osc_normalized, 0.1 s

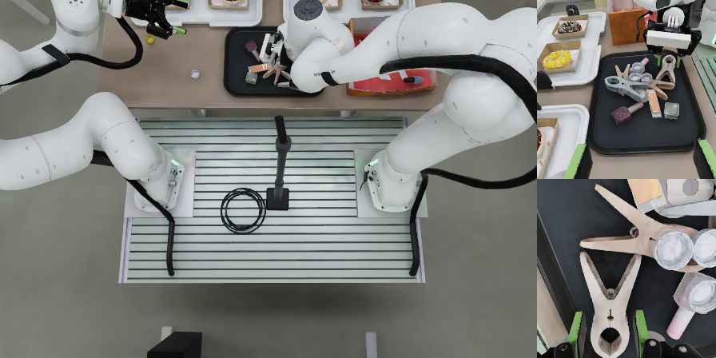R 258 -74 39, -1 0 -100, 96 -27 0, 46. L 352 251 216, -2 -90 -44, -100 2 0, 88. Camera -315 8 1108, 22 1 -98, 1 -100 -1

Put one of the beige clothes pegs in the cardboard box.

[-0.001, 0.002, -0.017, 0.000, 0.000, 0.000, -0.05, 0.000, 0.000, 0.000, 0.000, 0.000, 0.000, -1.00]
